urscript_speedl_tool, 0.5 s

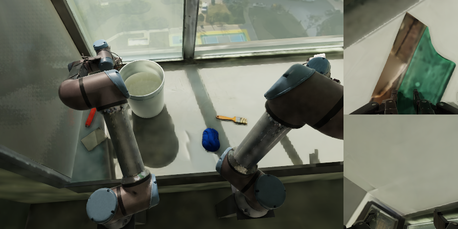R 729 840 646, 60 72 34, -68 25 69, 87. L -367 1090 823, 11 98 -15, 85 -17 -50, 27. Camera 1121, -2 88 48, 100 2 0

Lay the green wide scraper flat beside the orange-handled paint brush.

speedl(in_tool([0.000, 0.000, 0.000, 0.00, 0.00, 0.00]), a=5) # right
rq_move(0) # right
speedl(in_tool([-0.024, 0.014, 0.012, 0.14, 0.21, 0.38]), a=5) # left
rq_move(47) # left
